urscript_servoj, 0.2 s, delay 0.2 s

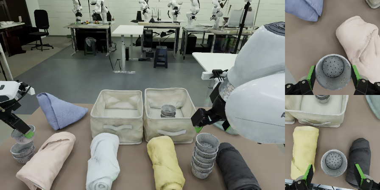R joints 13 -51 18 -159 9 132 14, 344 -228 205, 41 7 -91, 17 -99 0, 87. L joints -10 -40 18 -163 1 141 36, 390 417 127, 30 -17 -94, -51 -86 -1, 75. Camera -103 -22 562, 88 2 -48, 3 -100 2
servoj([0.2251, -0.8815, 0.3081, -2.7799, 0.1495, 2.3092, 0.2529]) # right
rq_move(0) # right
servoj([-0.1738, -0.6950, 0.3139, -2.8477, 0.0136, 2.4583, 0.6237]) # left
rq_move(36) # left

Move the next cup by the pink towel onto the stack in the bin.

servoj([-0.2581, -0.6288, 0.2128, -2.7485, -0.0352, 2.4308, 0.5071]) # left
rq_move(152) # left
